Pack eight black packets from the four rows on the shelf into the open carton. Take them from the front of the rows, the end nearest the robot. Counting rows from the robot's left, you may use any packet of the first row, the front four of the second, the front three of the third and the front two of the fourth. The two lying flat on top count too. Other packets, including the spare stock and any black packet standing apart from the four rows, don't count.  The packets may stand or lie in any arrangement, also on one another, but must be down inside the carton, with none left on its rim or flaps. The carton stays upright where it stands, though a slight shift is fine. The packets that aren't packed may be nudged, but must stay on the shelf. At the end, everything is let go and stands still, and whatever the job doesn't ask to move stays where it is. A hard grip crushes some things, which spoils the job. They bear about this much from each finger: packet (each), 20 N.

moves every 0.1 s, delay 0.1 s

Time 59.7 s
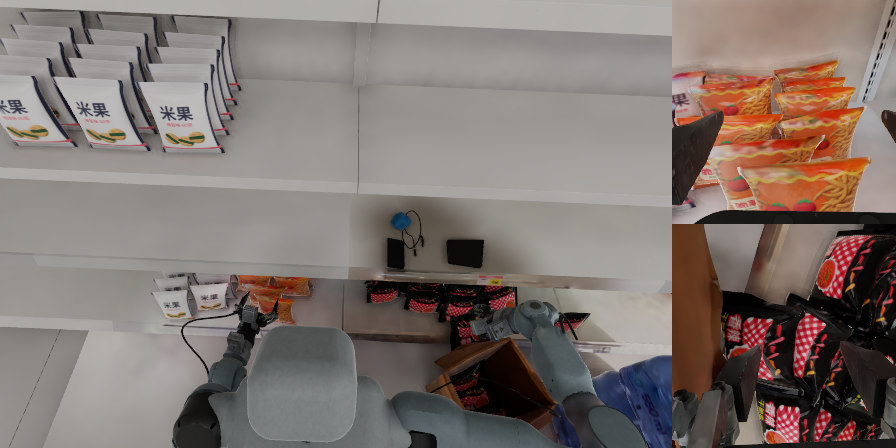C557 R621816358480592534463461584058e629703255 L445807376520525595598498480101e412782216

R505524520507501502508
R504531521507502503506
R505520512504502502500
R509518506499503497509
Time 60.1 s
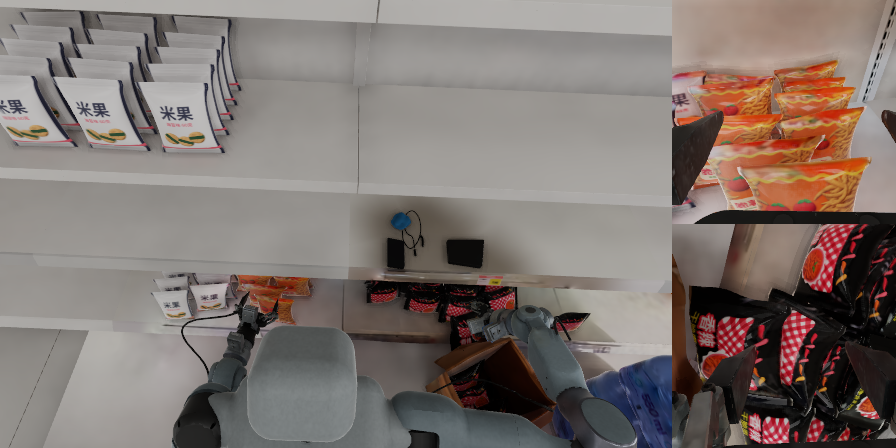C557 R623825364479589541466454582066e630709259 L445807376520525595598498480101e412782216

R513520504496504493509
R509520505496503494507
R508515505497502495500
R507510504498502496500
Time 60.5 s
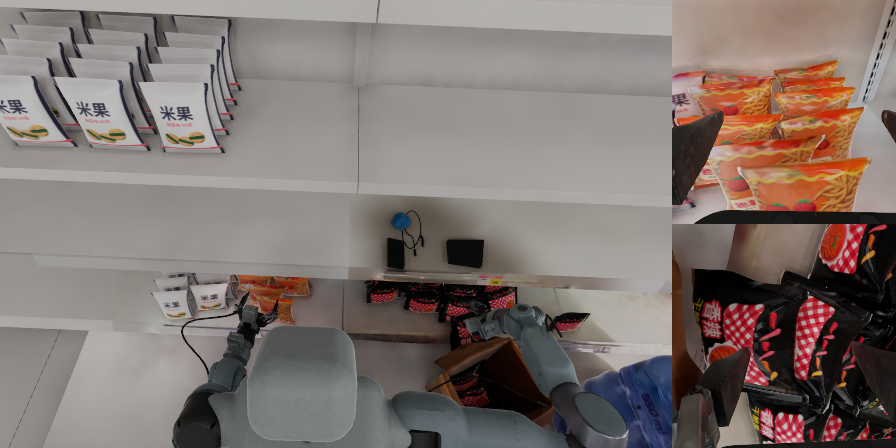C557 R626832365487592537466461585073e631714262 L445807376520525595598498480101e412782216

R505508503498502497506
R505507503498502497506
R504506503498501497505
R504505503499501497500
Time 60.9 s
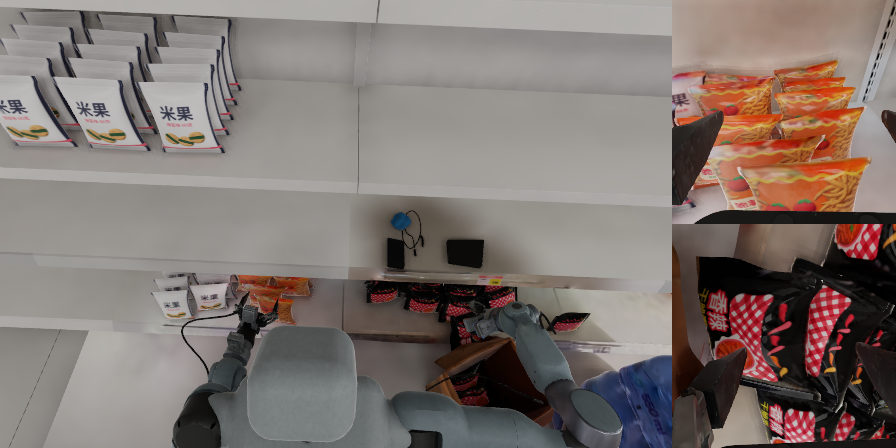C557 R628835365492594534466466587079e631717264 L445807376520525595598498480101e412782216

R505505503499502497500
R505506502498502497500
R503504503
R501501503
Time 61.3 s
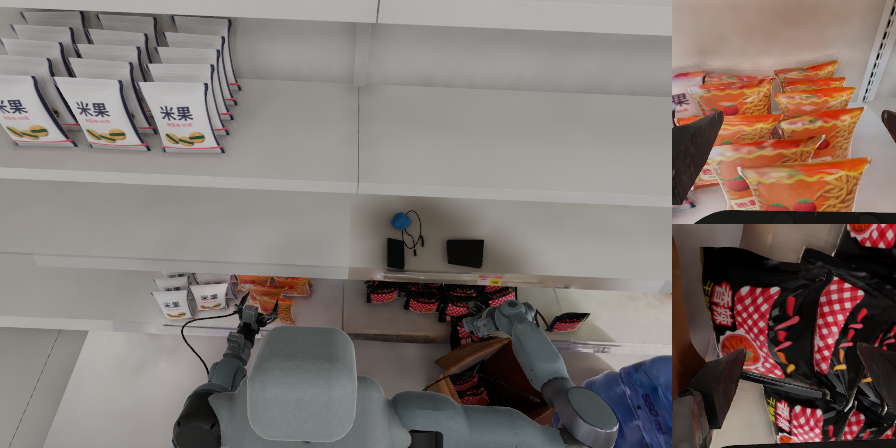C557 R629838366496595532466469589079e631719265 L445807376520525595598498480101e412782216

R501499502
R501499502
R501499502
R501499502
R500499502
hold
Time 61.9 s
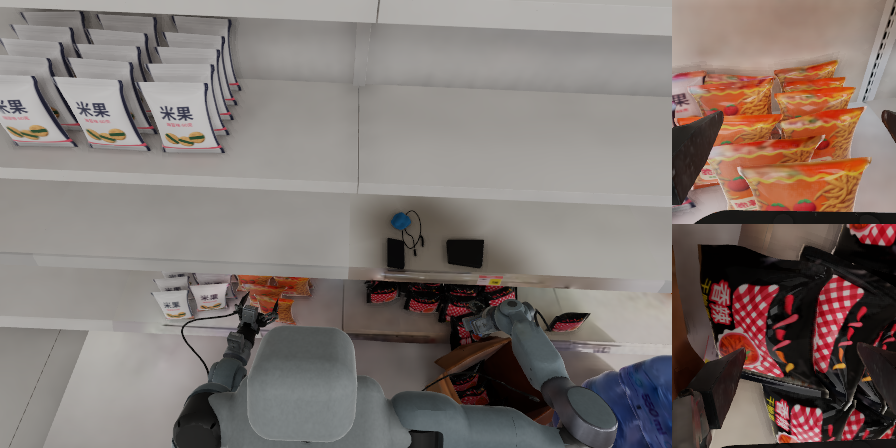C557 R629837366496595532466468589079e631721266 L445807376520525595598498480101e412782216

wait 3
R504506501496499501500
R509511501493499502500
R513514504493499503500
R515514503494499503500
